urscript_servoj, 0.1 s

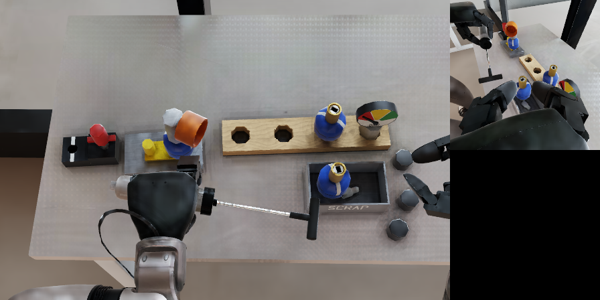R joints 1 -22 -26 -33 -17 50 36, 269 -219 185, 39 82 -42, 90 -43 0, 20, tips -11 69 128, -11 97 125, -47 42 59. L joints -27 34 -80 -37 53 92 8, 252 71 114, 33 -16 -93, 92 -16 36, 34, tips 7 63 125, 9 105 132, 45 42 56. Camera 8 -4 865, 39 4 -92, 2 -100 -3
servoj([0.0221, -0.3773, -0.4622, -0.5736, -0.2929, 0.8791, 0.6248]) # right
rq_move(201) # right
set_thumb([-0.011, 0.069, 0.128]) # right
set_index([-0.011, 0.097, 0.125]) # right
set_middle([-0.047, 0.042, 0.059]) # right
servoj([-0.4670, 0.5986, -1.3970, -0.6466, 0.9205, 1.5971, 0.1404]) # left
rq_move(165) # left
set_thumb([0.007, 0.063, 0.125]) # left
set_index([0.009, 0.105, 0.132]) # left
set_middle([0.045, 0.042, 0.056]) # left

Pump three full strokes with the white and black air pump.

rq_move(189) # right
servoj([-0.4665, 0.5980, -1.3956, -0.6479, 0.9270, 1.5976, 0.1461]) # left
rq_move(215) # left
